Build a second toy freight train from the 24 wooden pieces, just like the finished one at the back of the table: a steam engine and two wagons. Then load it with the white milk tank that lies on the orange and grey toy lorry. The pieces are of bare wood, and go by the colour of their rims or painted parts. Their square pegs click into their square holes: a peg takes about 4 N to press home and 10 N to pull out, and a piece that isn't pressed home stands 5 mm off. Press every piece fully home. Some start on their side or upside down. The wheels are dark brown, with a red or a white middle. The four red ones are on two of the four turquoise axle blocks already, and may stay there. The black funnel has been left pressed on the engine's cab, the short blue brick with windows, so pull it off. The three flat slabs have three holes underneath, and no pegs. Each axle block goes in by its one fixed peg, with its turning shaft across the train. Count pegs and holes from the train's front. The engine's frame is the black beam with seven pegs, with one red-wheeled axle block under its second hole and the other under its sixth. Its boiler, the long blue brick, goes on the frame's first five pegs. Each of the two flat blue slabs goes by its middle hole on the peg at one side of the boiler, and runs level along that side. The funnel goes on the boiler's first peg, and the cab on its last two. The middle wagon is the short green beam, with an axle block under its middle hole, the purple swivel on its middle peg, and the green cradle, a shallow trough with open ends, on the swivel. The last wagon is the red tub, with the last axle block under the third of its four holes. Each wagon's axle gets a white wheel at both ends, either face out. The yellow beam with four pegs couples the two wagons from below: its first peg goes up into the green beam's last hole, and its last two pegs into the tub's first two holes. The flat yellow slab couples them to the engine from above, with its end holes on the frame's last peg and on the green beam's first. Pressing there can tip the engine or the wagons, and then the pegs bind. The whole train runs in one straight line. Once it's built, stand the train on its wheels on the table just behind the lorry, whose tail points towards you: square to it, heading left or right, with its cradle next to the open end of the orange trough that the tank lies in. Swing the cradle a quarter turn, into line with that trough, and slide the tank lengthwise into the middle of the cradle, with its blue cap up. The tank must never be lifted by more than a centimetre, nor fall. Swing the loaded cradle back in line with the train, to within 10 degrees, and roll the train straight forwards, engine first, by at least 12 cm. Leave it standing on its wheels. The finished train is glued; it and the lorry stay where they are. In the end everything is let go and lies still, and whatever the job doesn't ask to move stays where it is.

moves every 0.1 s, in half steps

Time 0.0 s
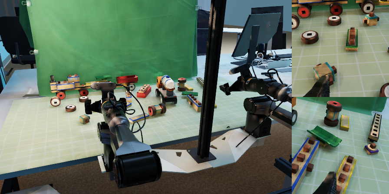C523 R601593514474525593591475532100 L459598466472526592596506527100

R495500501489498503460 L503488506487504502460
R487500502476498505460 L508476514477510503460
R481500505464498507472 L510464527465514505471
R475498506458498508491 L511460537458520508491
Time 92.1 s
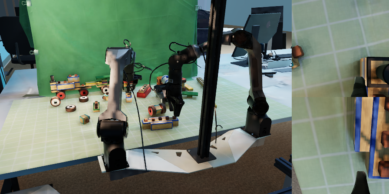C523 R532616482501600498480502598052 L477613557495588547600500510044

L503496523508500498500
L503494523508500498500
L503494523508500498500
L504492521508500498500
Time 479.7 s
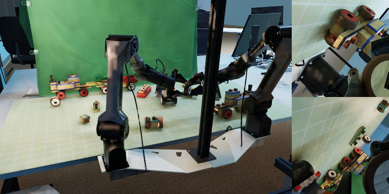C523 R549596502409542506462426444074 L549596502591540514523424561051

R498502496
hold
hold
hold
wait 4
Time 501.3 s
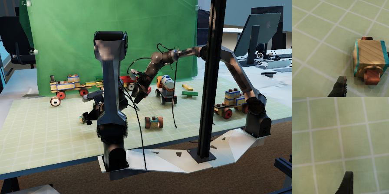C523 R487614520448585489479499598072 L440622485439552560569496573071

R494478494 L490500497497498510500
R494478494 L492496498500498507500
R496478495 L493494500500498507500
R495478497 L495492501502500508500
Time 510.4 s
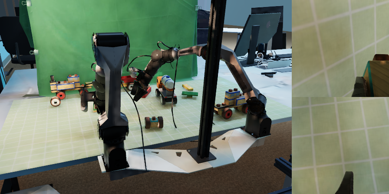C523 R486611519446584490479498598072 L453617495486577563486436575043

L533468503507478453490
L532466500504476454490
L532464498501478454490
L532464493498478455490
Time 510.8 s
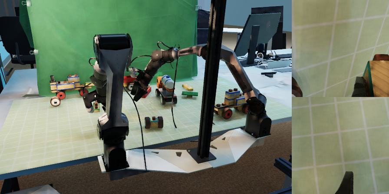C523 R486611519446584490479498598072 L459613494500579562459443572043

L531464490497478457490
L531464486495478458490
L531464483492476458490
L531464479489476459490
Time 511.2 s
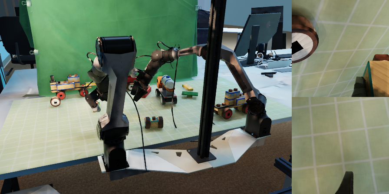C523 R486611519446584490479498598072 L465608490512580559439459568043

L530464476487476458490
L531464471485476459490
L530462469482476459490
L526484464476474465490
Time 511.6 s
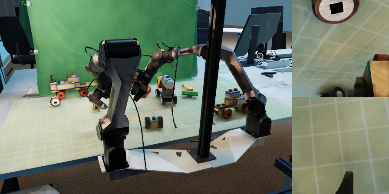C523 R486611519446584490479498598072 L471603484524581553423483561043

L521506459474474469490
L511530469479480481490
L505542480485486489490
L500546488490492497490
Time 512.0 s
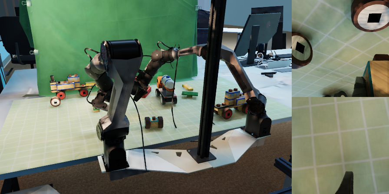C523 R486611519446584490479498598072 L474607479529584546417499556043

L495538497494494499490
L493530505497494501490
L492526509
L492524509
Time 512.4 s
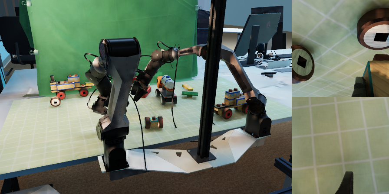C523 R486611519446584490479498598072 L474612477529585543416502554043

L492522509
L493518508
L492518509
L494520510
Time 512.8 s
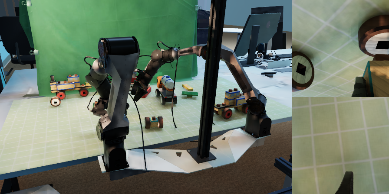C523 R486611519446584490479498598072 L474615477529585543416502554043

L494518510
L492512509
L493506508
L493504508
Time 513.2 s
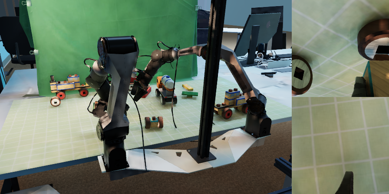C523 R486611519446584490479498598072 L474616477529585543416501554043

L493504508
L493504508
L493504508
L493504508
L494504506
L497502505
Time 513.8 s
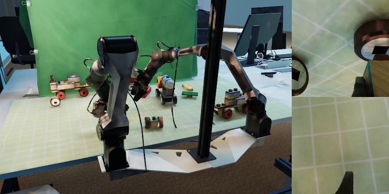C523 R486611519446584490479498598072 L473616478528585544415501553043

hold
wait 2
L498504499
L498506499
L498508499
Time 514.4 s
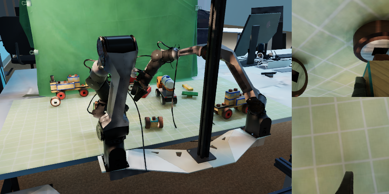C523 R486611519446584490479498598072 L473617478528585544415501553043

L497510498
L497508498
L498504499
hold
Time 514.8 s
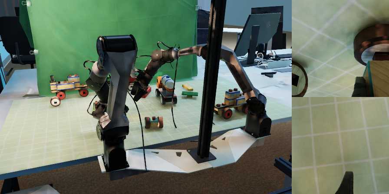C523 R486611519446584490479498598072 L473618478528585544415500553043

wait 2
L498504499
L498508499
L498508499
L498508499
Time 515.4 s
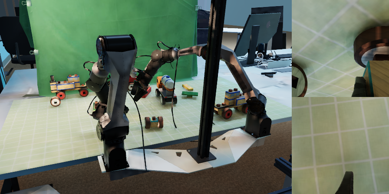C523 R486611519446584490479498598072 L473619478528585544415500553043

L499508497
L500510496
L500512493
L502514489
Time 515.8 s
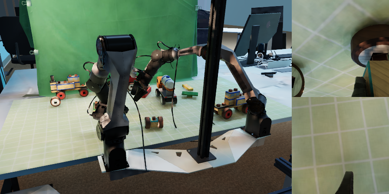C523 R486611519446584490479498598072 L473619479528584546415499553043

L503512488
L503512488
L503512488
L503512488
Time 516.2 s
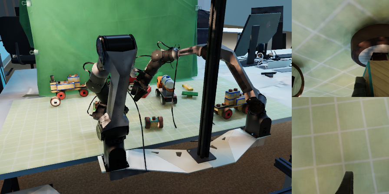C523 R486611520446584490479498598072 L473619479528584547415499552043

L503512488
L503512488
L501514487
L501512487
L502512489
L503512488
L502510489
L502510489
L502510489
R510496527502504501500 L501484503505504503490
R519490551502510501500 L502458517514506504490
R525486565502512501500 L501440526519508504490
R533482579502516501500 L503428530523516509490
R538482582502516501500 L509424528522524510490
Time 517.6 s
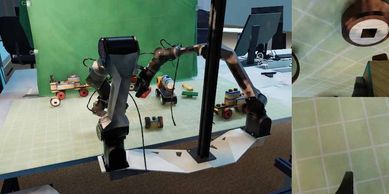C523 R490609529445583494485497599072 L472612482527581552417493555043

R542482582502518501500 L513426526522528513490
R531488558502512501500 L512446516516522509490
R534486557502512501500 L513460510512524512490
R537480563503514502500 L514468504510528515490
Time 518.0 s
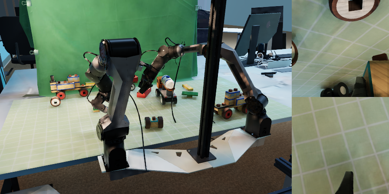C523 R495608539444583498493497600072 L473606484529578555423485562043

R544476572503516502500 L515466502511532518490
R536478558503512502500 L512472503510526515490
R538476557503512502500 L513478501509528517490
R542476559503512502500 L514482499508532518490
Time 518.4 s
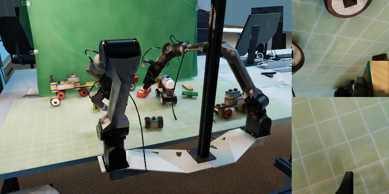C523 R501606549444583503500496600072 L475604484530579553433477571043

R541476556503512502500 L513482498508532518490
R530482540503508502500 L514484496506538522490
R517486519 L516488493506544525490
R506490506 L515492490505548526490
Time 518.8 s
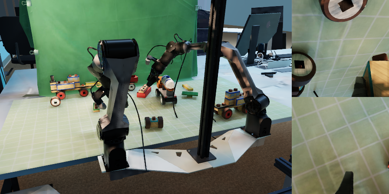C523 R505604555443582507506496600072 L477604483531581549451469582043

R502490501 L515496490504550528490
R501490498 L512496491504550528490
R501490498 L512498491504552528490
R500492500 L509498492504552525490
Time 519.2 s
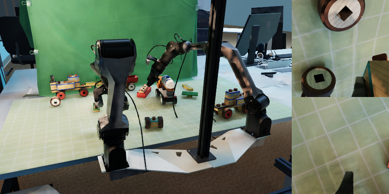C523 R505604555443582507506496600072 L479605481531585543478463590043

R500492500 L509500492504552525490
R500492500 L508498491504552525490
R501492498 L508498491504552525490
R501492498 L507498492504552525490
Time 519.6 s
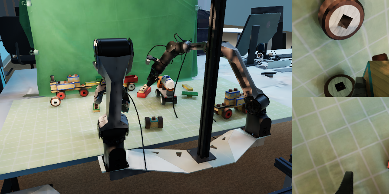C523 R505604555443582507506496600072 L480607479530589535507461592043

R501492498 L505498491504550525490
R501494498 L504496493504550525490
R501494498 L502496492504552525490
R502496501 L501496494505552524490
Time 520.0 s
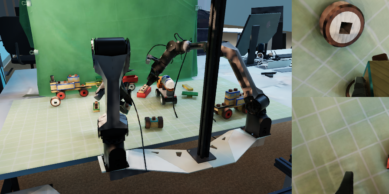C523 R505603555443582507505495600072 L481608477527592529536463586043

L501496494505552524490
L500494496505552524490
L499494497503552523490
L499494497503552523490
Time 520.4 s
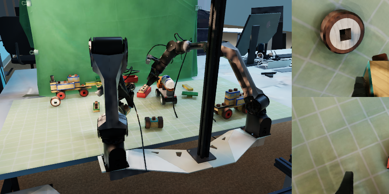C523 R505603555443582507505495600072 L481609476523594523561467572043

L498494496503552523490
L497494498503552523490
L496492500503552523490
L496492500503552523490
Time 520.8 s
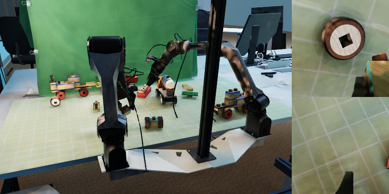C523 R505603555443582507505495600072 L481610475519597519581474552043

L496492500503552523490
L495490501503552523490
L494490503503552523490
L495490504501552522490
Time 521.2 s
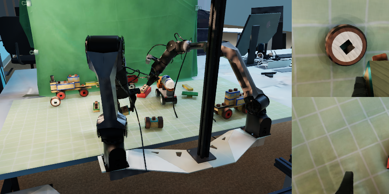C523 R505603555443582507505495600072 L480610474512598515595484527043

L495488504501552522490
L494488506501550522490
L493488505501550522490
L493488508501550522490
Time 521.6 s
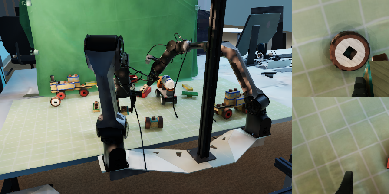C523 R505603555443582507505495600072 L480610474506599512600494501043

L493486508501552522490
L492484509501552522490
L492484509501552522490
L493484512500550523490
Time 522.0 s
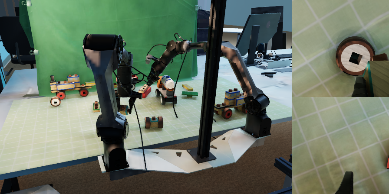C523 R505603555443582507505495600072 L479610475499599512596505473043

L493484512500550523490
L495482513500550523490
L494482515500550523490
L494482515499550522490
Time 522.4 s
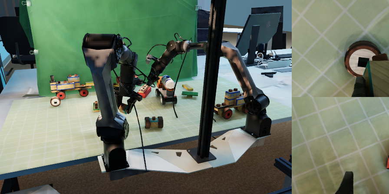C523 R505603555443582507505495600072 L478609476491599512584514448043

L494480515499550522490
L494480518499550522490
L494478518500548523490
L496478519500548523490
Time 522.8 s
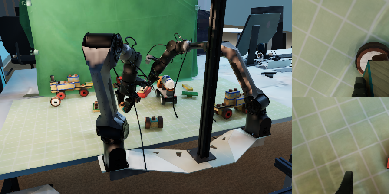C523 R505603555443582507505495600072 L478608478484598514565522427043

L496476519499548525490
L498476520498548524490
L497474521498548524490
L499474522499548525490
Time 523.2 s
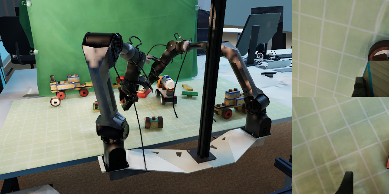C523 R505603555443582507505495600072 L478606481477596518541526413043

L499474522498548527490
L500472523498548527490
L500472523498546527490
L501474522496546527490
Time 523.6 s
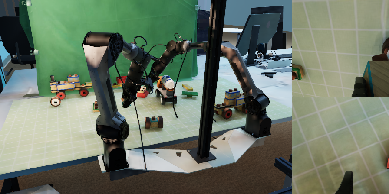C523 R505603555443582507505495600072 L479604484470593523513528405043

L501478519496544527490
L495492509489542531490
L488504500485538530490
L479522481478526529490
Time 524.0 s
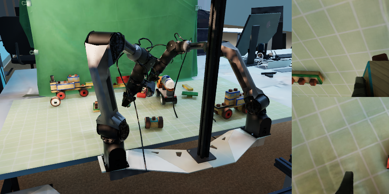C523 R505603555443582507505495600072 L479605485463590525487521403043

L471532467476514525490
L470534464478506522490
L474526469482504519490
L477520475486502515490
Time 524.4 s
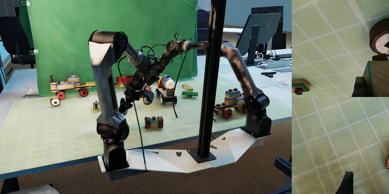C523 R505603555443582507505495600072 L475611479455588516481508402043

L482516480488502512490
L483512485492500509490
L485508489495500509490
L487506490495500509490
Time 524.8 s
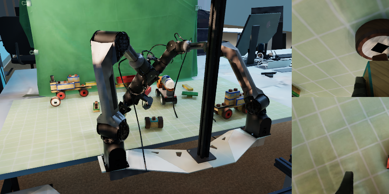C523 R505603555443582507505495600072 L474615476452587511481502402043

L489504496496502507490
L494506499
L495508501
L497506505
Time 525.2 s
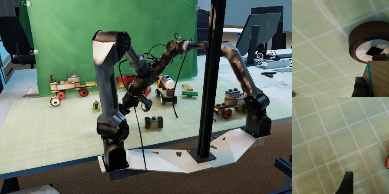C523 R505603555443582507505495600072 L473616475451587509480499402043

L499502506
L499496506
L497494505
L497494505
L497494505
L499494506
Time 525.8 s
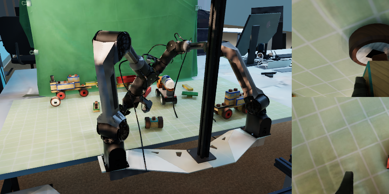C523 R505603555443582507505495600072 L473617475451586509480499402043

L499494506
L499496506
L500496504
L500496504
L500496504
L500496504
L500496504
L500496504
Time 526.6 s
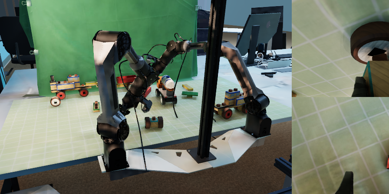C523 R505603555443582507505495600072 L472617476450586510480499402043

L501496503
hold
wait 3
L499492502501512498490
L498488503500524496490
